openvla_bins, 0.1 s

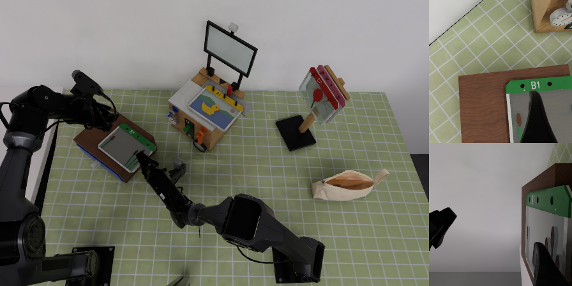R -228 48 796, -64 -71 30, -8 44 89, 25. L -288 -83 700, 38 -8 92, 78 56 -27, 30. Camera 851, 7 -44 -90

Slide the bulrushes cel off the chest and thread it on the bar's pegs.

128 129 128 128 128 128 67 128 128 128 128 128 128 77
